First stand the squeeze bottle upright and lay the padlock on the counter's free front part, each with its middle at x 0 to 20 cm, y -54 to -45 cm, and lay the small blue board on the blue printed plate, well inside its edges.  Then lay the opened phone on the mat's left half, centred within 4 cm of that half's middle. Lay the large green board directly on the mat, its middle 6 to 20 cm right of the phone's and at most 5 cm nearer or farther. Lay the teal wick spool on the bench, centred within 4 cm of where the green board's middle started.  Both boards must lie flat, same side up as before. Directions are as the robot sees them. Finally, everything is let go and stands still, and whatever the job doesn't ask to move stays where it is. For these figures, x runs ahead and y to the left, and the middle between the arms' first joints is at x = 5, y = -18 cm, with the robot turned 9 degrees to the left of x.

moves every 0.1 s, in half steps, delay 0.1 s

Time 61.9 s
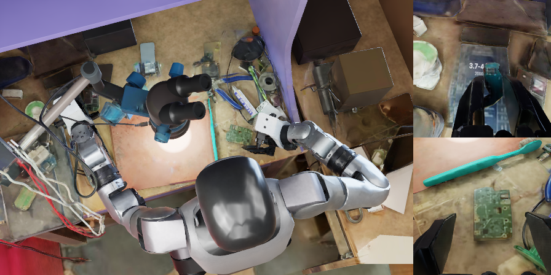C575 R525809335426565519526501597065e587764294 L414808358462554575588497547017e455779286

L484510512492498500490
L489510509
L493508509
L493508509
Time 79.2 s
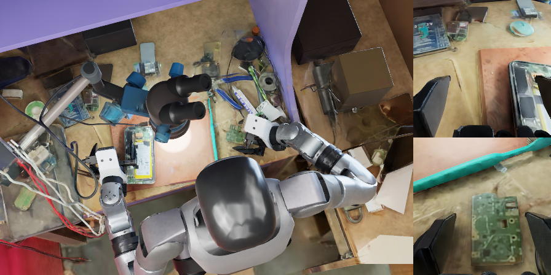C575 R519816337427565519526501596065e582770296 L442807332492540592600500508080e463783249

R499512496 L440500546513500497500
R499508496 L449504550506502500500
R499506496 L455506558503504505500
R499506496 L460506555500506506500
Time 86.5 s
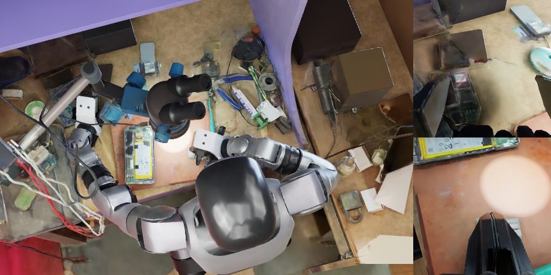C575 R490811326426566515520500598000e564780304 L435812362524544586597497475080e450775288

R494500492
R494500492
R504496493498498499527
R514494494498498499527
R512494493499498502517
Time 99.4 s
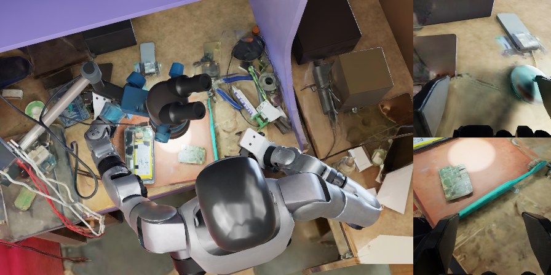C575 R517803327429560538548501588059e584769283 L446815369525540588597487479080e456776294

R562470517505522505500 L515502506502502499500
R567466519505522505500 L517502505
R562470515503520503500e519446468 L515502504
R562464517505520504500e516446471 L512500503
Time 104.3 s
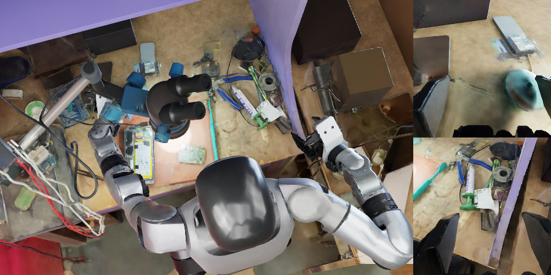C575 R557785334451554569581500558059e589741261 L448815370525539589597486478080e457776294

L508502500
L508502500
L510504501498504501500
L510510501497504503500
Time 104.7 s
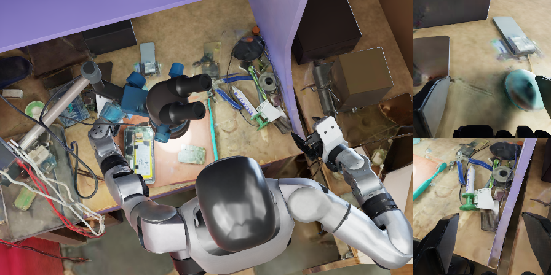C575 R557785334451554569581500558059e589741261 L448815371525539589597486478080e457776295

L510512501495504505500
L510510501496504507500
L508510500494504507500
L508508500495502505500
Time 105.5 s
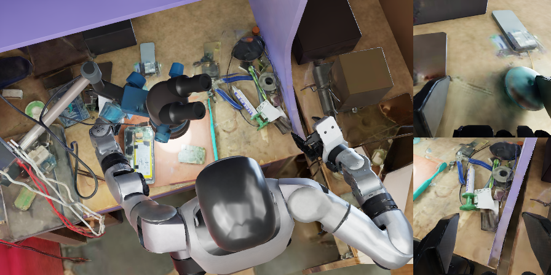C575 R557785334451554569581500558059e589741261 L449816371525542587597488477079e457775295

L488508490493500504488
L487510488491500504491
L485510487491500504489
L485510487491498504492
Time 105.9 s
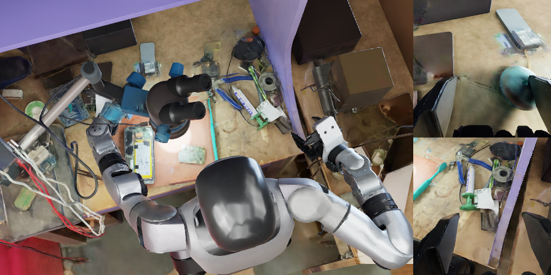C575 R557785334451554569581500558059e589741261 L446816370525545586597490478065e456775295

L487512488493498504489
L487512488493498504492
L485512486491498504489
L483512485491498504492
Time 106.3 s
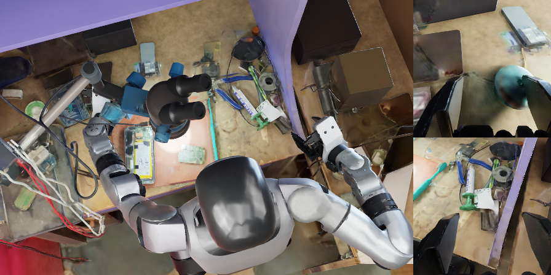C575 R557785334451554569581500558059e589741261 L444815369523547585597491479053e455775294

L485510486493500502490
L487510488495500503493
L490498491504500499500
L493486494513498497500
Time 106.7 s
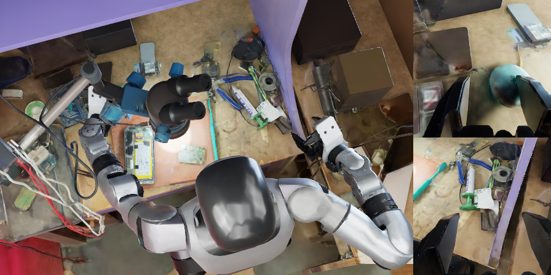C575 R557785334451554569581500558059e589741261 L442815368522548585597492479042e454774294

L497488495513500497500
L500490500509500498500
L501492502
hold
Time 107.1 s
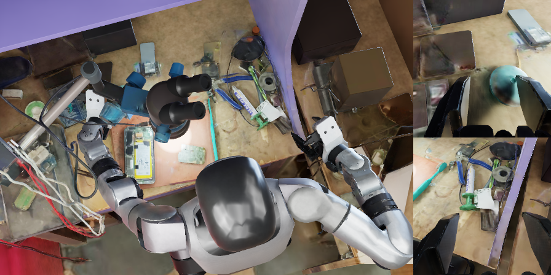C575 R557785334451554569581500558059e589741261 L441814367522544587598492480042e454775292

hold
hold
hold
L504504501498502501505
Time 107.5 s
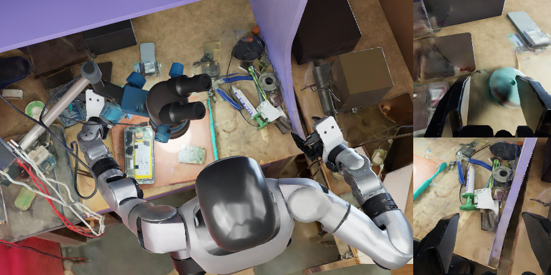C575 R557785334451554569581500558059e589741261 L441813368522543588598492479042e454775292

L510504503497506503505
L514506502497508503510
L516506502496510505508
L517504505496510505511
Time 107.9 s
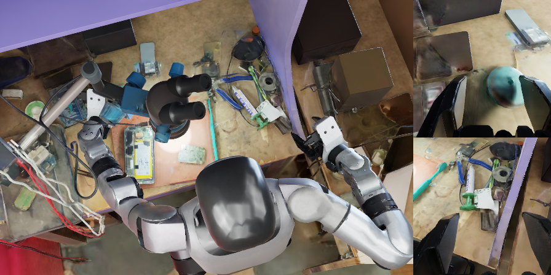C575 R557785334451554569581500558059e589741261 L442814368523544587597493477050e454775293

L517504505496512505508
L519506505496510505511
L518508503496510505508
L516512502495506505506
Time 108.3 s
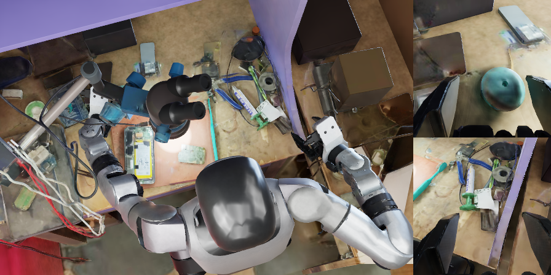C575 R557785334451554569581500558059e589741261 L444815368526546585596495473063e454774294

L513518504495502505500
L510522501495500505500
L509524496495498503500
L508520494
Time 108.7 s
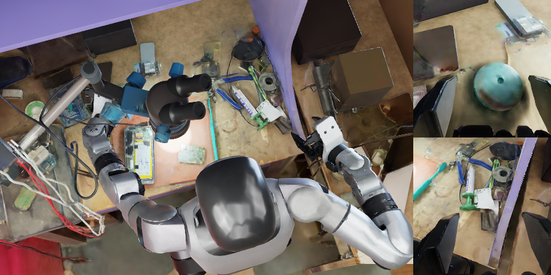C575 R557785334451554569581500558059e589741261 L445817368526549583596496472067e455774295

L511520491
L511522491
L509520490
L509522490494502498500
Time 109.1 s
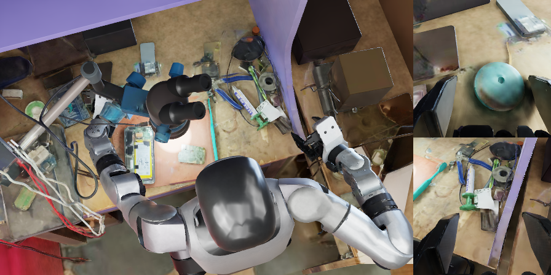C575 R557785334451554569581500558059e589741261 L445817368525548584596498473067e455774295

L509520490492500498500
L509520490492500498460
L509520490492502498460
L510522488492502498460
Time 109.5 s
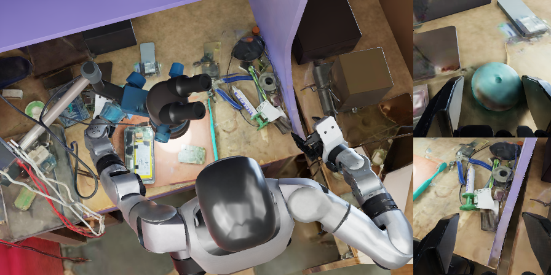C575 R557785334451554569581500558059e589741261 L445817369524547585596498474050e455774295

L510520488492502498460
L509520490492502498460
L509520490492502498460
L500508494496502501490
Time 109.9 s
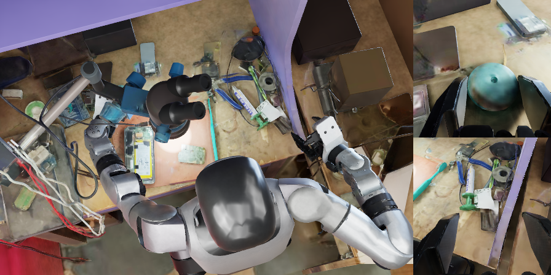C575 R557785334451554569581500558059e589741261 L445817369524547585596498473046e455774295

L492494498501502502490
L480484488506500502490
L469476483513496499490
L462470471518488497490
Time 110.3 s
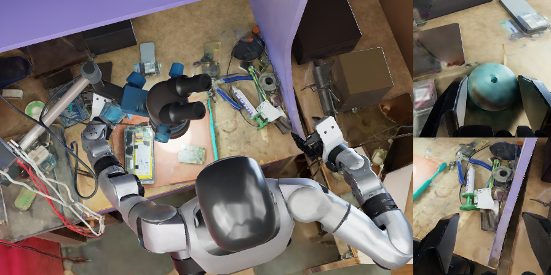C575 R557785334451554569581500558059e589741261 L442817367524547585596499474046e454775293

L462472466519484493490
L472474475516486494490
L472476482513484497490
L472482480510484501490
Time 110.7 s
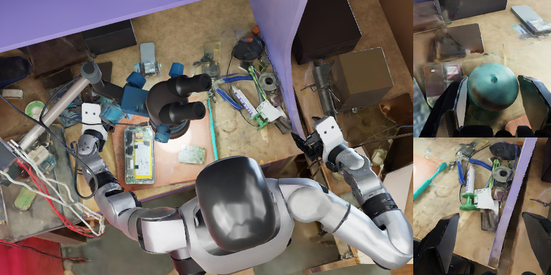C575 R557785334451554569581500558059e589741261 L437814361518539590598497481046e453779284

L474486480508484500490
L477486485508486502490
L481490486506486502490
L486494490504490501490
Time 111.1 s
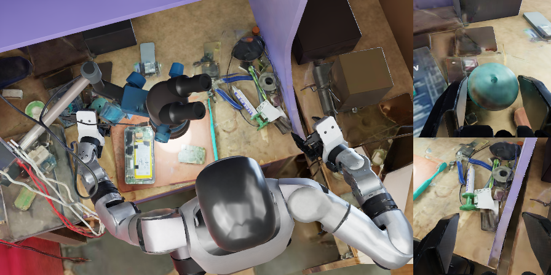C575 R557785334451554569581500558059e589741261 L433812357509535593600499490046e453781279

L490494493504492499490
L490496491504492499490
L489498489504492501490
L489498489504492501490
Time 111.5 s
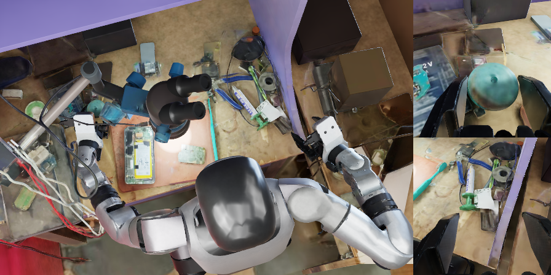C575 R557785334451554569581500558059e589741261 L430811356504533594600500496046e453781277

L492498492502494501490
L497498495
hold
hold
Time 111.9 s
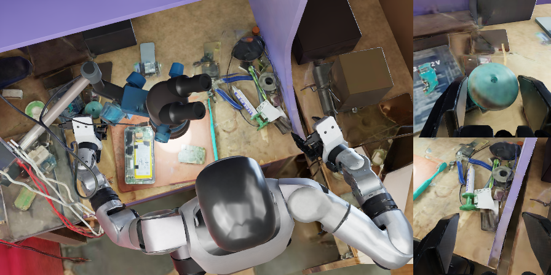C575 R557785334451554569581500558059e589741261 L429810355502532595600501498046e454782275

L499502496
L499502496
hold
hold
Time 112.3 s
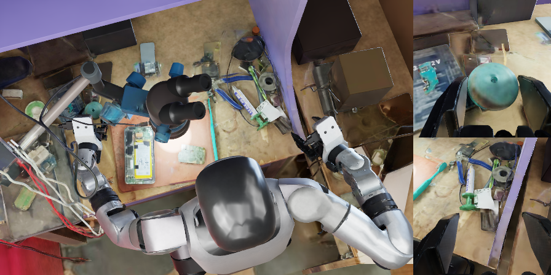C575 R557785334451554569581500558059e589741261 L429810354501532595600500498046e454782274

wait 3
L517498482498506499490
L535494462496512499490
L551486452496518499490
L557476451498522499490
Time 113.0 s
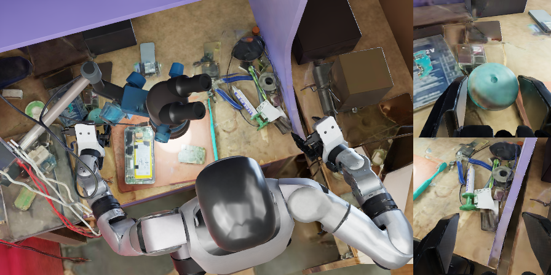C575 R557785334451554569581500558059e589741261 L432811349504535594600499496046e454783269

L551478460498520499490
L554480461498520499490
L559482460496520501490
L554484463496518501490
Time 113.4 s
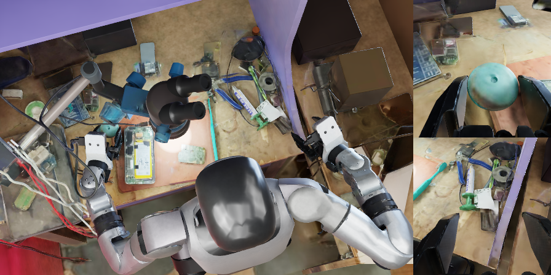C575 R557785334451554569581500558059e589741261 L442809341515537592599498484046e455782259

L560482469496520501490
L567484467493520502490
L562486472493518502490
L565488475493518502490
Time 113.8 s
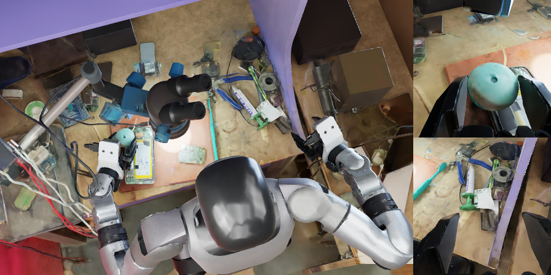C575 R557785334451554569581500558059e589741261 L453806334526540588596498473046e456780252

L570488474493518504490
L565492475493518504490
L566492473493518504490
L570494472492520506490
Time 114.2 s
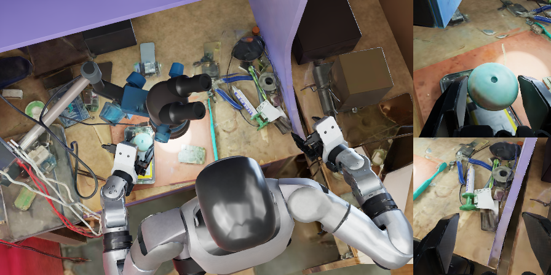C575 R557785334451554569581500558059e589741261 L464803330535543584593498463046e456779248

L564496472492518506490
L566498473492520506490
L571500468492520506490
L564500470492518506490
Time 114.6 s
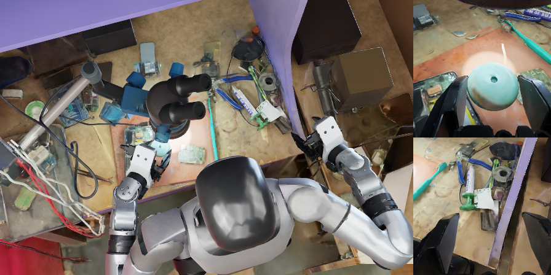C575 R557785334451554569581500558059e589741261 L476801326543546577588499452046e456778246

L568502473492520508490
L573504475492522508490
L567506475493522509490
L570510480493522509490
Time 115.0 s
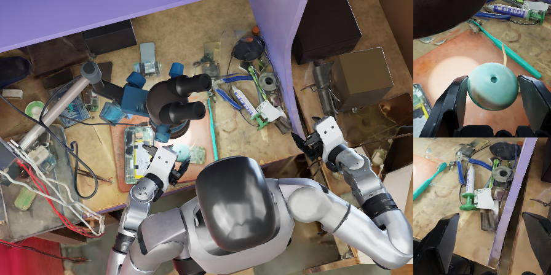C575 R557785334451554569581500558059e589741261 L488800322550551570581501441046e456778248

L576514488493526509490
L569514490494522507490
L570522495492524506490
L574526504492524508490
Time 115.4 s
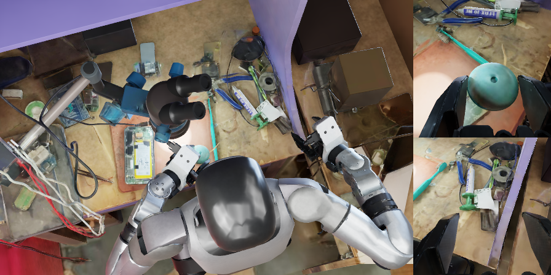C575 R557785334451554569581500558059e589741261 L500800322557554562572504430046e455781255

L566528508492522508490
L561538513489520509490
L560542523491520510490
L552538523493518509490
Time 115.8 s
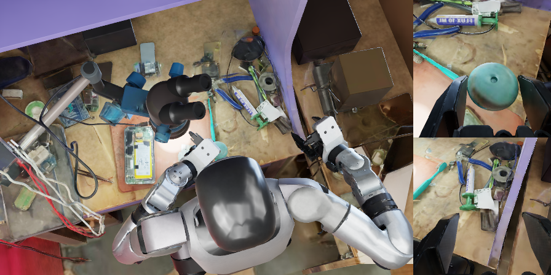C575 R557785334451554569581500558059e589741261 L511803325563558552561505421046e458785268

L544540522492516508490
L540534528494514507490
L539528532496512505490
L528528525496510505490
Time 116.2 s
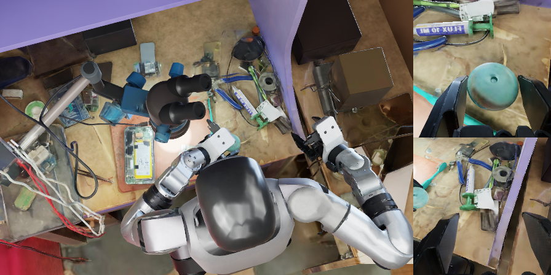C575 R557785334451554569581500558059e589741261 L519809331565562545553505416046e462786278

L524524519496508505490
L520518516497506503490
L514510510
L510510507
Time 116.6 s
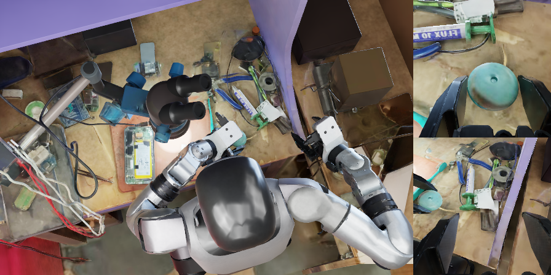C575 R557785334451554569581500558059e589741261 L523812334565564541550504413046e465785284

L510510507501504502490
L510512507
L509512507
L507512504
